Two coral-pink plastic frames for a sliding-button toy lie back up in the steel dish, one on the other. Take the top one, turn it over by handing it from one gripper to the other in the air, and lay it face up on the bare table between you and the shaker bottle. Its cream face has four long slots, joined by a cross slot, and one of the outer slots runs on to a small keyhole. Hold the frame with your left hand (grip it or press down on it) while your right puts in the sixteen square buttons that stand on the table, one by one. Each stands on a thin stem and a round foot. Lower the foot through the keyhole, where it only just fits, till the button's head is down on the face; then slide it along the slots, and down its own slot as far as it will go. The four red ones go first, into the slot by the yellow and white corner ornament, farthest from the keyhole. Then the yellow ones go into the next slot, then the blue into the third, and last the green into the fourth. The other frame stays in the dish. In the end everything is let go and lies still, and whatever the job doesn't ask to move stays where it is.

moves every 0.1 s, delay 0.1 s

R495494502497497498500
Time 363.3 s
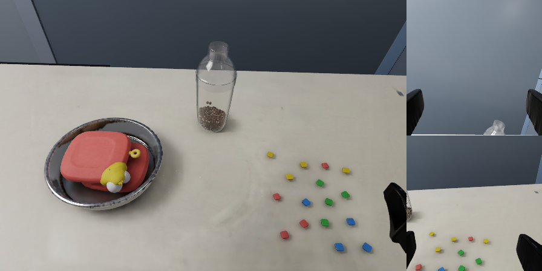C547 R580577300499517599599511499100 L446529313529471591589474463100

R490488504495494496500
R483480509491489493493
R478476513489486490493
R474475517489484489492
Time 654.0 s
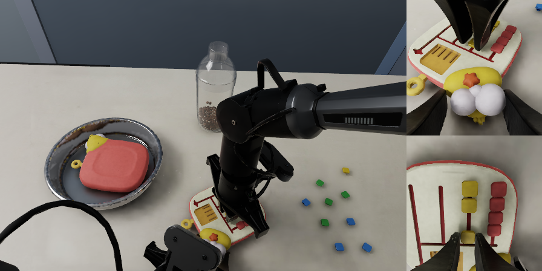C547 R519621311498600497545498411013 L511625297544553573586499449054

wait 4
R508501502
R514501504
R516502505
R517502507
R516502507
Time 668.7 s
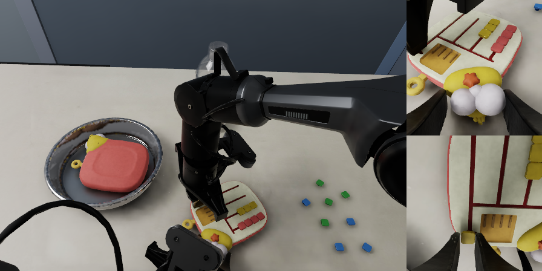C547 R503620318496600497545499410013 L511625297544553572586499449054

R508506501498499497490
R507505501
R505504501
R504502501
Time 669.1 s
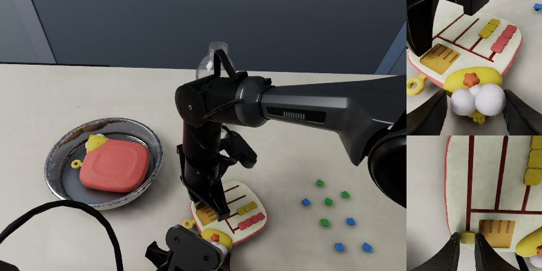C547 R505622318498600495545497411013 L511625297544553572586499449054

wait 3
R503500501
R505498502
R509498504
R511498505
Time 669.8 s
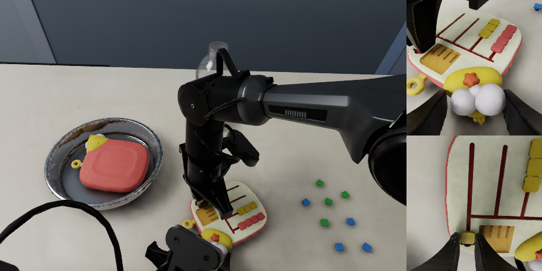C547 R506622319498600495545497411013 L511625297544553572586499449054

R512499505
R513499504
R512498503
R511499502
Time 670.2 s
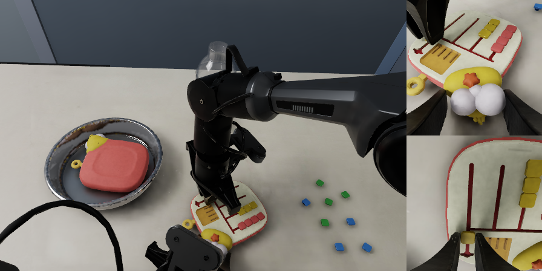C547 R510622321499600495545496411013 L511625297544553572586499449054

R509499500
R508499500
R507498500
R508498500
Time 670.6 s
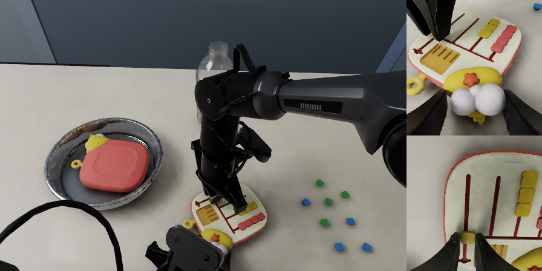C547 R511622321498600495546496411013 L512625297544553572586499448054

R506499498
R503498496
R501498494
R500498492
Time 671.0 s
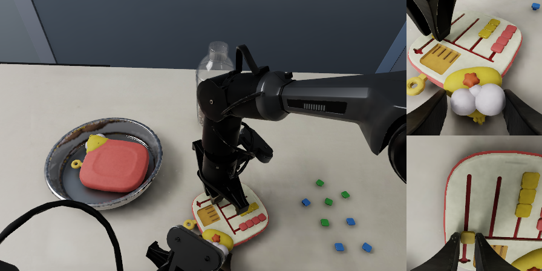C547 R512622320498600495546497411013 L512625297545553572585499448054

R499498490
R497498490
R497498492
R497498494
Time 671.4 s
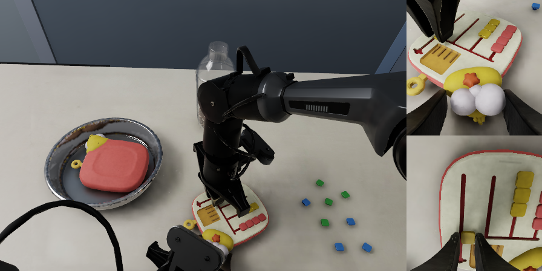C547 R512622319499600495546496411013 L512625297545553572585499448054

R497498494
R497498494
R497498495
R497498495
R497498496
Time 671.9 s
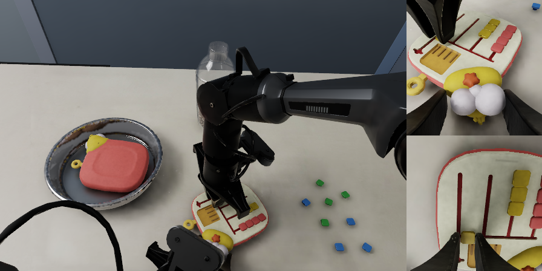C547 R512622318499600495546496411013 L512625297545553572585499448054

R497498498
R497498499
R497499500
R497499500
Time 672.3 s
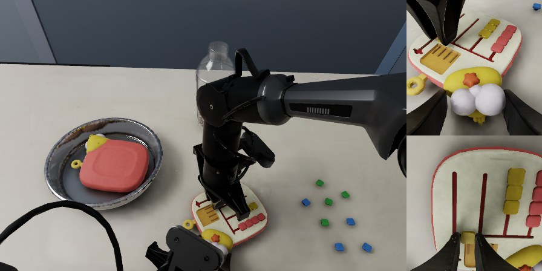C547 R512622318499600495545496411013 L512625297544553572586499448054

R497499500
R498499500
R498499500
R498499501
R498499501
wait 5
R500499497
R501499493
R504499488
R506500484
R508501481
R509500480
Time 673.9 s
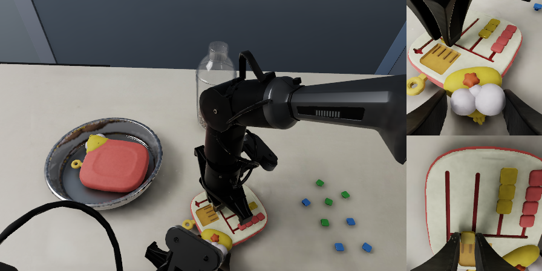C547 R514621315498600497546498411013 L511625297544553572586499449054

R509500480
R509499480
R508498482
R507498484
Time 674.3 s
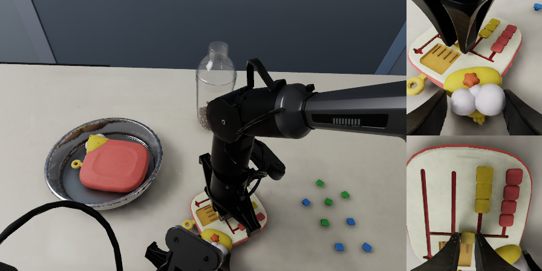C547 R516621311498600497546498411013 L511625297544553572586499449054

R503498492
R501498499
R498498503
R496498506
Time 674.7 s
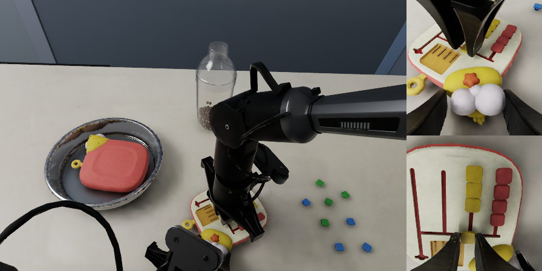C547 R516621310499600497546498411013 L511625297544553572586499449054

R497498506
R501498505 L502500498
R504498506 L502500497
R506499505 L502500497
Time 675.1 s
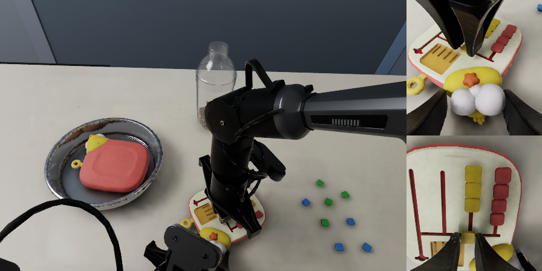C547 R516621311499600496546497411013 L511625298543553573586499450054

R508500503 L502500498
R511501502 L502500498
R512501502 L501500498
R511501502
R509501503
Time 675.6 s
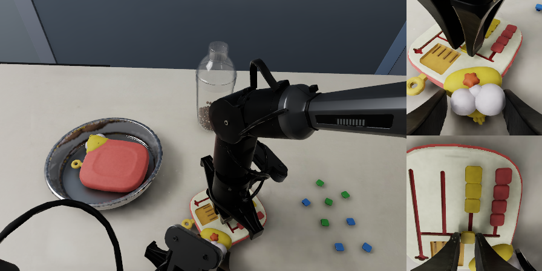C547 R516621310498600495546497411013 L511625297544553572586499449054

R509501504
R509501504
R508501503
R507501502
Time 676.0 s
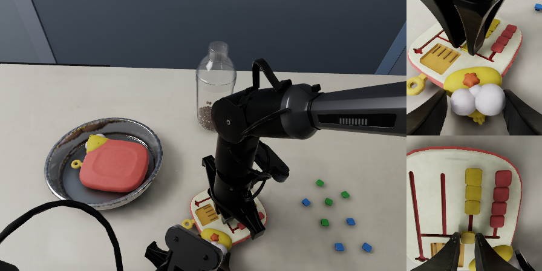C547 R517621310498600495546497411013 L511625297544553572586499449054

R506501503
R504501502
hold
hold
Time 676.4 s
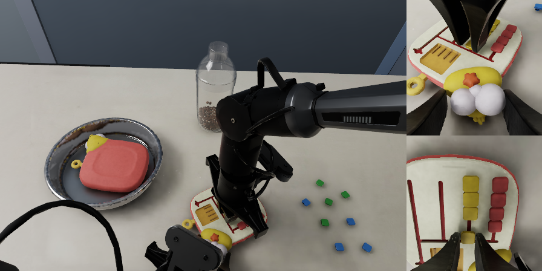C547 R518621311498600495545496411013 L511625297544553572586499449054

hold
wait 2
R504500501
R509501503
R511501504
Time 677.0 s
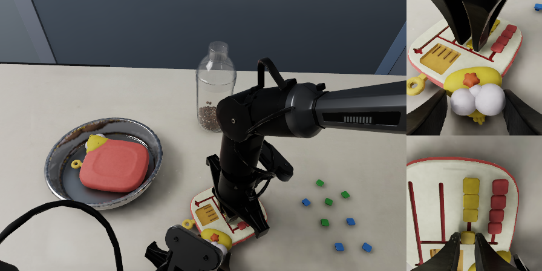C547 R519621311498600495545497411013 L511625297544553572586499449054

R510501504
R508501503
R507500502
R506500502
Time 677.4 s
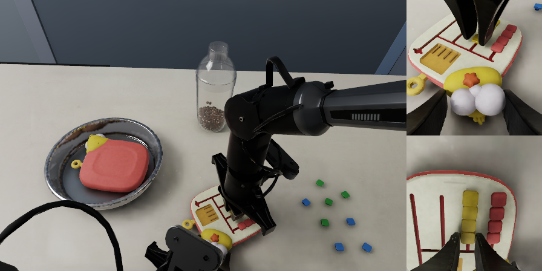C547 R521621312498600496546497411013 L511625297544553572586499449054

R506501502
R503501501
R500500500
R500500500500502499514
R499500500500502499510
